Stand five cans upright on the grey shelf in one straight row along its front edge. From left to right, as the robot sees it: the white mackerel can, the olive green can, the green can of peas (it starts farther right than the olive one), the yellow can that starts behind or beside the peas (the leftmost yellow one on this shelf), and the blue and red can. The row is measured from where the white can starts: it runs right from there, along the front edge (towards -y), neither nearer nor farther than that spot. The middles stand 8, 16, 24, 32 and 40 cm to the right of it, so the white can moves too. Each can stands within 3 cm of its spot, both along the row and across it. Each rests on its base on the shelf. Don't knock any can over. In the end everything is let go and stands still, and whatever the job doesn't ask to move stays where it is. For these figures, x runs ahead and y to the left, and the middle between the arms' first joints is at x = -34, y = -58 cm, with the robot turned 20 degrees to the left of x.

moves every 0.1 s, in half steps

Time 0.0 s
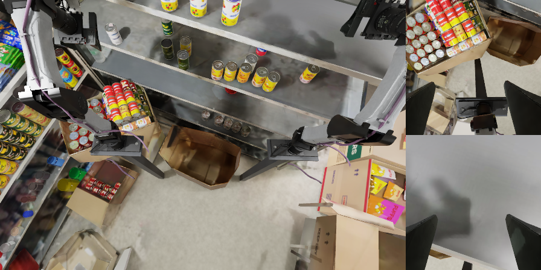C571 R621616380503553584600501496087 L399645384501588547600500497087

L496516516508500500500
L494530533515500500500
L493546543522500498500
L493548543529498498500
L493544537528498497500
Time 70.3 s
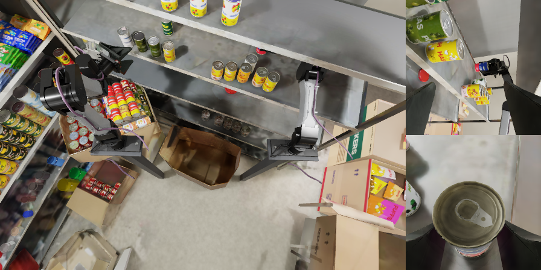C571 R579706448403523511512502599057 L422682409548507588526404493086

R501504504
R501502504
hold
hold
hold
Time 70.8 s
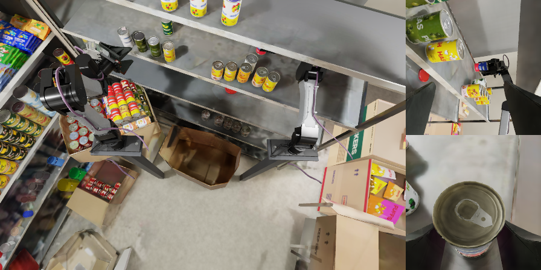C571 R579707448403523511512502599057 L422682409548507588526404493086

hold
hold
hold
R477498506
R454496515500498500490
R428494509492496500490
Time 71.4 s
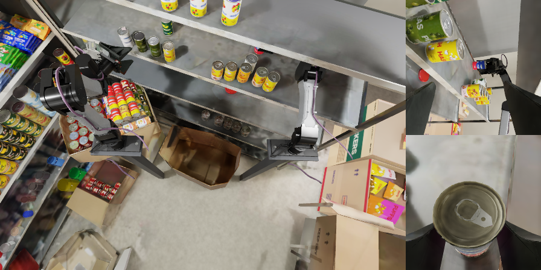C571 R576710451403522512511497599057 L422682409548507588526404493086

R411472508490494501490
R426472502487496499490
R431472504487498497490
R433472512491502496490
R448474516493504496490
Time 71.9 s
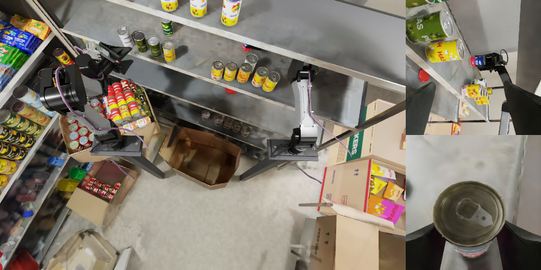C571 R560708454402521507506497600057 L422682409548507588526404493086

R438480507487504497490
R427480507489506497490
R435484505488506495490
R430478500484508494490
R426466510493510496490
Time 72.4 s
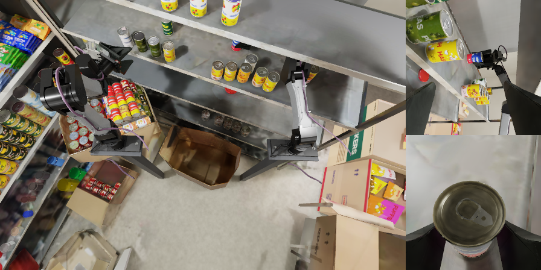C571 R545709456402521505505499600057 L422682409548507588526404493086

R429468515495512497490
R425476508491516496490
R424482508488520495490
R422484509486524495490
R419472516493530496490
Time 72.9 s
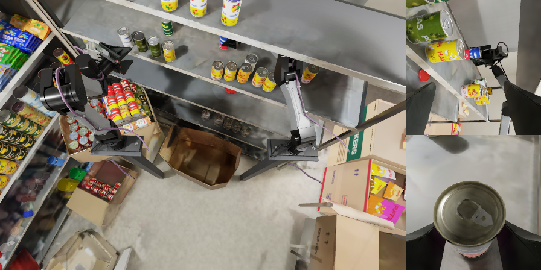C571 R527708456402520509509498600057 L422682409548507588526404493086

R420474518493536496490
R427474520491538496490
R427460530495546497490
R429458536497554497490
R456460535498546499490
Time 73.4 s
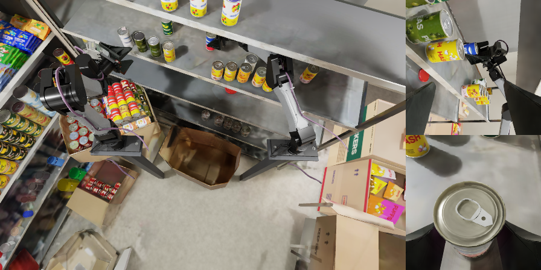C571 R509709456406523523524502597057 L422682409548506588526404493086

R462460535499550498490
R461456540502554499490
R462454543504562499490
R456452535504566501490
R457452526504566501490
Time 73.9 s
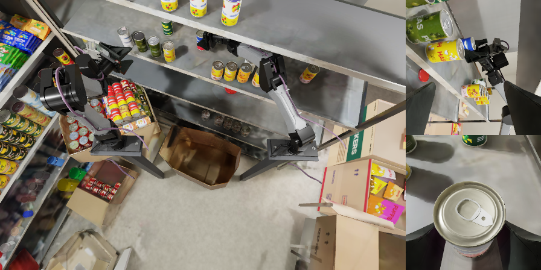C571 R499710458413526542544502590057 L422682409548506588526404493086

R462452521503566503490
R476450517503566503490
R485448514505566503490
R491450506505562503490
R493448498505560503490
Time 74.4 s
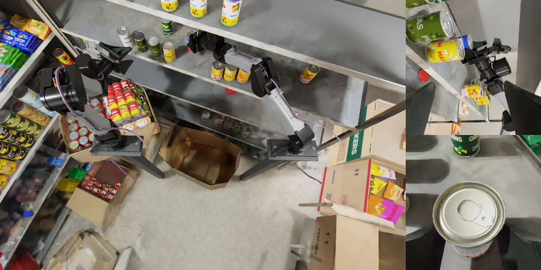C571 R487710455429527565567500574057 L422682409548506588526404493086

R492450488505556505490
R494450479505552505490
R493452467505550505490
R495454458505548505490
R498460449505544505490
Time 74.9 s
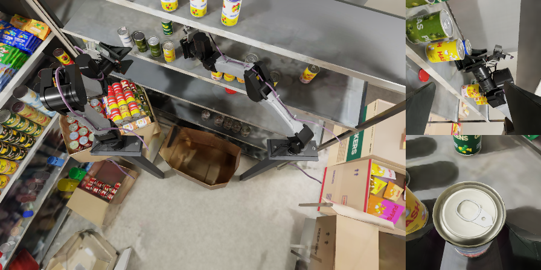C571 R480710446446527580582497557057 L422682409548506588526404493086

R504464447504540505490
R510466454504536505490
R515472465504530505490
R520478474505526505490
R521482480504522505490
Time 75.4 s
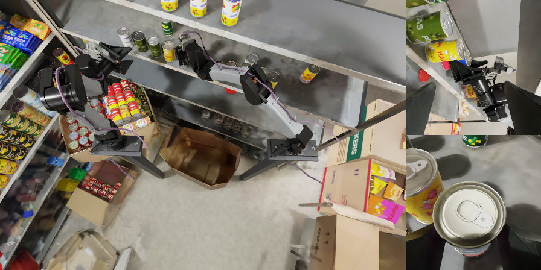C571 R477710437453526585587497549057 L422682409548506588526404493086

R520484482503518503490
R518486483502516501490
R516488483502514499490
R514492484500514500490
R514496482500512500490
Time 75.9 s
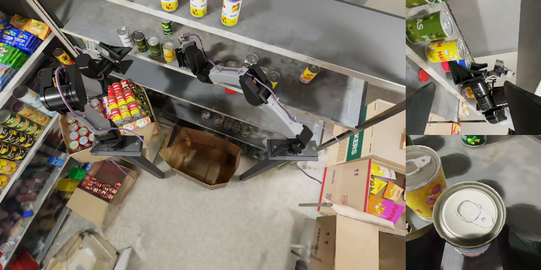C571 R477710435456524586589498546057 L422682409548506588526404493086

R512500482500510500490
R512502482500510500490
R512500484499510498490
R512500484499510498490
R512500484499508498490
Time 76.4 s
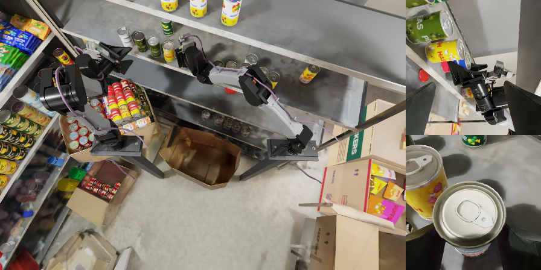C571 R476710435456523587589498546057 L422682409548506588526404493086

R513502486499508498490
R513502486498508499490
R512500491499508498490
R511500495499508498490
R511500501499506498490
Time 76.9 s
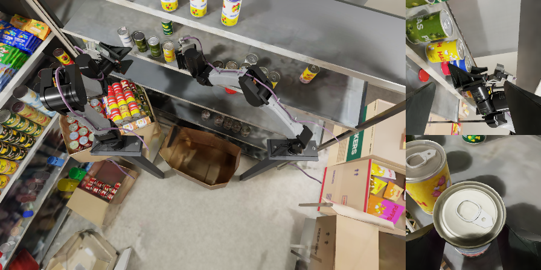C571 R477710432458523588590498544057 L422682409548506588526404493086

R509500504
R508500506
R508500506
R508500506
R507500504
R506500507
R505500505
R505500505
R504500505
R503500503
hold
R501500502500502500522
R501500502500500500521
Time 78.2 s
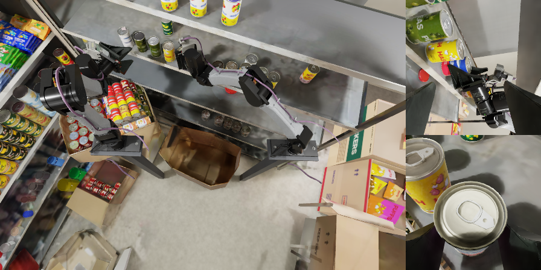C571 R478711432459525588590497543068 L422682409548506588526404493086

R500498500500500500519
R494492502
R494492502
R494494500
R503488481
R514484459
R527476439
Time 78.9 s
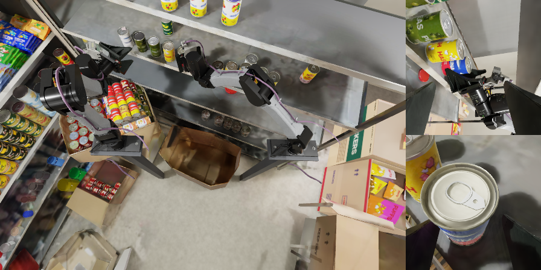C571 R481713429460526588591496542078 L422682409548506588526404493086

R524454427
R520440420504500505500
R517444417504502507500
R517454417504504507500
R519464418504506505500
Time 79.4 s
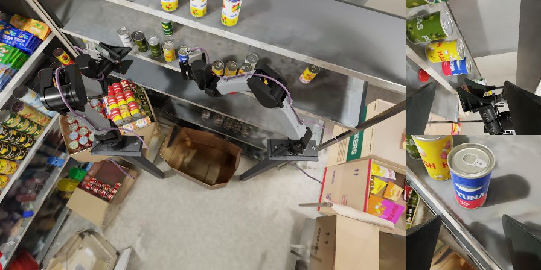C571 R486706415459524588590496543078 L422682409548506588526404493086

R519468416503508503507
R518466421504508505507
R516466429504508507500
R514470444502508508500
R513476455502508506500
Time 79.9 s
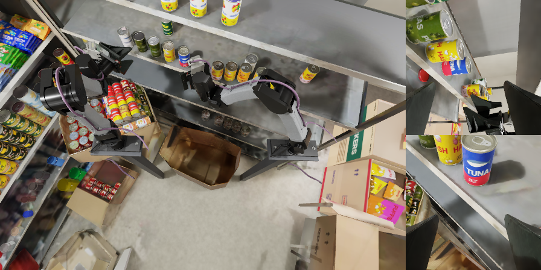C571 R489702398461522590591495540084 L422682409548506588526404493086

R510478462502508506500
R507480465502506506500
R506480469502506506500
R505480474502504506500
R504482476502504506500
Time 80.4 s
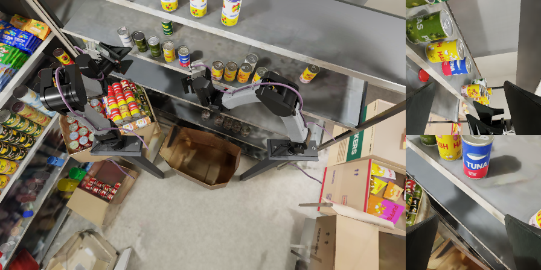C571 R491701393464522591592495538084 L422682409548506588526404493086

R502482477502504506500
R502484477502504506500
R502484479502502506500
R502484485
R501486489
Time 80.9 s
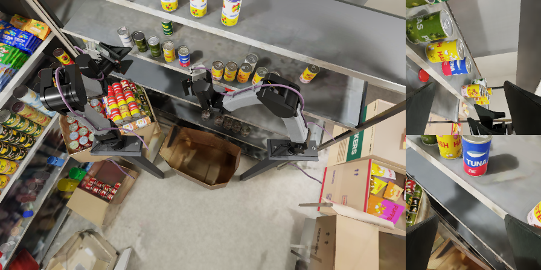C571 R491700390465521591593495537084 L422682409548506588526404493086

R500486492
R497488490
R497488490
R497488490
R498488492
R499492496
hold
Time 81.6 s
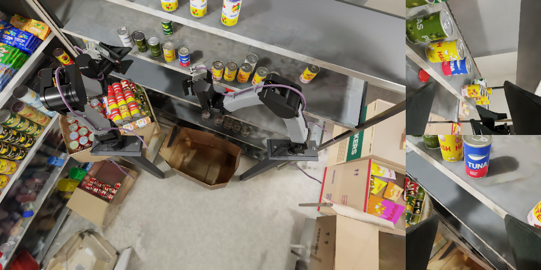C571 R491698389465520592593497536084 L422682409548506588526404493086

hold
hold
hold
hold
hold
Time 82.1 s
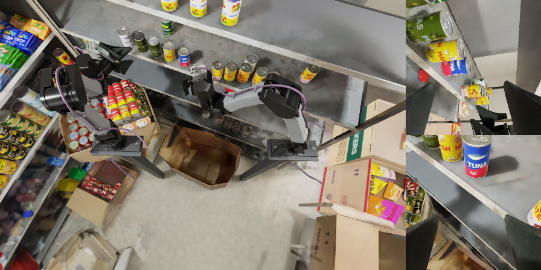C571 R491698389465520592593497536084 L422682409548506588526404493086

hold
hold
hold
hold
hold
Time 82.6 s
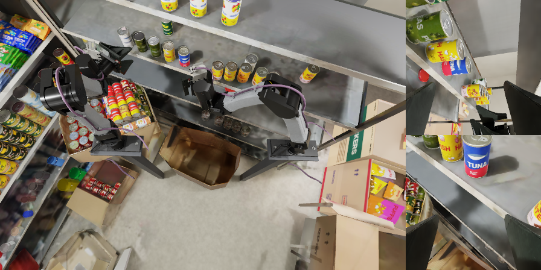C571 R491698389465520592593497536084 L422682409548506588526404493086

hold
hold
hold
hold
hold
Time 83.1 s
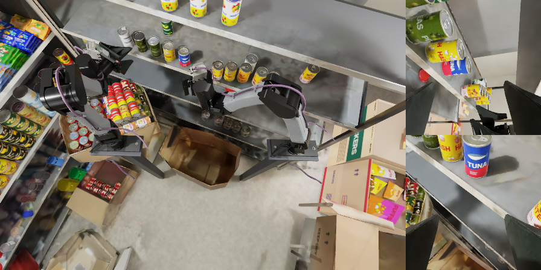C571 R491698389465520592593497536084 L422682409548506588526404493086

done
